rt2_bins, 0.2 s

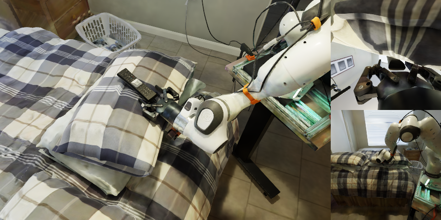R 630 -183 286, 25 -97 -1, 97 25 -5, 86. Camera 908 390 1028, -32 -51 -80, -85 53 0

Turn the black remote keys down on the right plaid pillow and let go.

0 128 128 128 128 128 128 12
